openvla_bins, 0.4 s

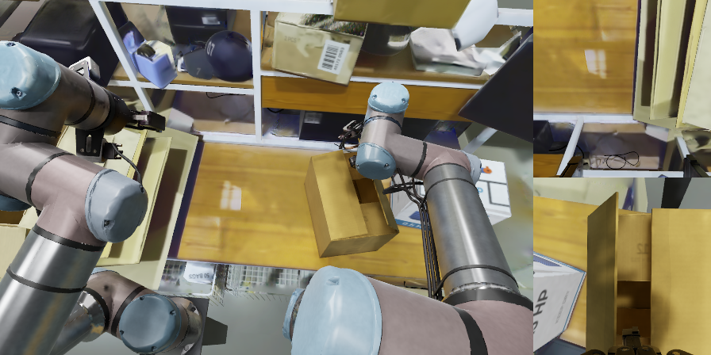R 302 -19 868, 17 46 87, -98 20 8, 0. L -275 -111 638, 4 1 100, -100 -7 4, 87. Camera 1090, 1 -49 -87

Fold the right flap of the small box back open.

134 146 163 128 128 128 0 128 128 128 128 128 128 254
